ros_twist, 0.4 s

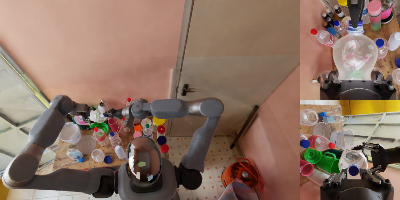R 399 226 454, 30 76 -57, 8 58 81, 29. L 436 315 383, 23 -29 -93, -95 16 -29, 75. Camera -157 -23 1407, 56 -3 -83, -9 -100 -2

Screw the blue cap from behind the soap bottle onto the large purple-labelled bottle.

right_twist: {linear: {x: 0.000, y: 0.001, z: 0.002}, angular: {x: 0.54, y: 1.37, z: -1.02}}
right_gripper: {position: 0.012}
left_twist: {linear: {x: -0.001, y: -0.003, z: 0.000}, angular: {x: 0.00, y: 0.00, z: 0.00}}
left_gripper: {position: 0.052}
